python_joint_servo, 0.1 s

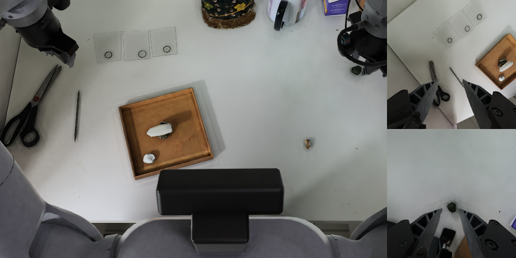R joints -143 67 96 -86 52 -10 42, 443 -285 29, 0 0 -100, 93 36 0, 32. L joints 123 74 -83 -94 -114 37 -39, 410 311 138, 0 0 -100, -55 -84 0, 48. Camera -32 -4 856, 38 7 -92, 1 -100 -7
right.servo_j([-2.503, 1.175, 1.679, -1.496, 0.904, -0.177, 0.738])
right.gripper.move(0.032)
left.servo_j([2.143, 1.284, -1.456, -1.636, -1.984, 0.643, -0.685])
left.gripper.move(0.048)

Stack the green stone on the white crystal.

right.servo_j([-2.536, 1.181, 1.685, -1.482, 0.906, -0.164, 0.724])
right.gripper.move(0.031)
left.gripper.move(0.049)
